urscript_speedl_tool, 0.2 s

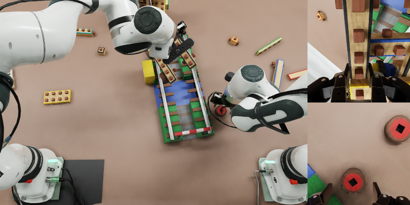R 312 992 341, 1 100 0, 89 -1 -46, 75. L 74 758 558, 27 85 46, -78 47 -40, 32. Camera 1035, -1 94 35, 100 1 0

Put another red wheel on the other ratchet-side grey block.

speedl(in_tool([0.004, 0.001, 0.038, 0.00, 0.02, -0.05]), a=5) # right
rq_move(38) # right
speedl(in_tool([-0.001, 0.003, -0.002, -0.01, 0.00, 0.02]), a=5) # left
rq_move(254) # left
